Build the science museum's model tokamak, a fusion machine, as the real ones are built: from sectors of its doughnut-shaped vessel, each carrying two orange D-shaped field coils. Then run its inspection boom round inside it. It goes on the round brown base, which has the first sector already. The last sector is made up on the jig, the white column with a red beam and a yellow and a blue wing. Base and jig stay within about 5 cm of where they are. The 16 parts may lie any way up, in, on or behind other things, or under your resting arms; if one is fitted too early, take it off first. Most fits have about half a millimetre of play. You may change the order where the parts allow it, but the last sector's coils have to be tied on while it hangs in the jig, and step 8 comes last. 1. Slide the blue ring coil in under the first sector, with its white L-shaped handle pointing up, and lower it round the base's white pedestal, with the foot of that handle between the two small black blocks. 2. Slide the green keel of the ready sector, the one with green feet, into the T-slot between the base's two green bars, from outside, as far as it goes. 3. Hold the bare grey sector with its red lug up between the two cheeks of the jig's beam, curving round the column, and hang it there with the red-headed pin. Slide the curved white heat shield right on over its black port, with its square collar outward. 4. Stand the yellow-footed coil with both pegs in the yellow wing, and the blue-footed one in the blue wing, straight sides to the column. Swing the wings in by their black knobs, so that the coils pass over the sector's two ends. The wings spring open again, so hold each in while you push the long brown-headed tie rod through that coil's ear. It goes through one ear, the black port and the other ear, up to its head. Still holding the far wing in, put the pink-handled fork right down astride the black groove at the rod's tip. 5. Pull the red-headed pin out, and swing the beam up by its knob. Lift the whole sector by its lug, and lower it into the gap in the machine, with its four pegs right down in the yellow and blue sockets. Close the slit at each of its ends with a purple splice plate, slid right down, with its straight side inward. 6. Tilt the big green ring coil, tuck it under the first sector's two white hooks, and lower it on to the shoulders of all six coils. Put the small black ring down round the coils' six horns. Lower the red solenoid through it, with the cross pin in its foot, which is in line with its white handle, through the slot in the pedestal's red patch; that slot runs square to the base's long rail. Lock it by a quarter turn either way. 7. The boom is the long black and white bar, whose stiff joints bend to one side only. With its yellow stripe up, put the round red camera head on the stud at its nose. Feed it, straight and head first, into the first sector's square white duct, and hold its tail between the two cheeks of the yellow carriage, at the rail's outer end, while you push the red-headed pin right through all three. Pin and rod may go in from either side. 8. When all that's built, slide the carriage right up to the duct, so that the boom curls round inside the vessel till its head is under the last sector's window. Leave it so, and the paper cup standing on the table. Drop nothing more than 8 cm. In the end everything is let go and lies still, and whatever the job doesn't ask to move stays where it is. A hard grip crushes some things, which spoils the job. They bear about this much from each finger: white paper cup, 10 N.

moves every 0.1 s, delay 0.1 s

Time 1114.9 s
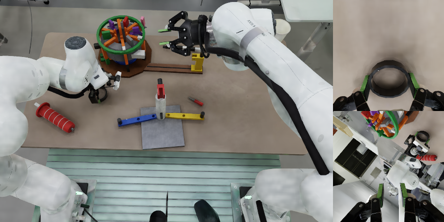C564 R499670400415546525510561422031e594622273 L430759394500600500502500400076e404624303

L500500500500500500460
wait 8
L500492500
L500485500
L500472500
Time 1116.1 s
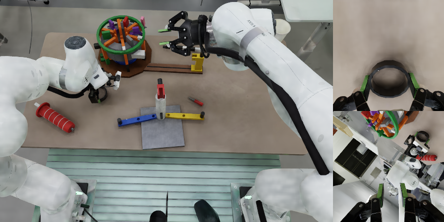C564 R499670400415546525510561422031e594622273 L430758394500600500502500400076e404623302

L500467501
L503457507
L505450512500499501490
L510444522499498501490
